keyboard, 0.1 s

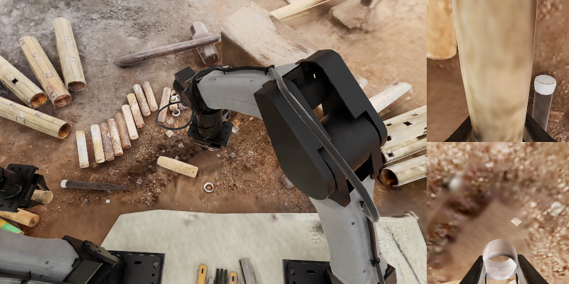R -15 583 275, 0 100 -2, 95 -1 -30, 24. L -441 572 130, 3 100 -2, 10 2 99, 30. Camera 646, -1 90 44, 100 2 0

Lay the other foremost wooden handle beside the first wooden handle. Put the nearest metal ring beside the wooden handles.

R> a2 f13 s5 x24 L> d13 w1 e1 x30
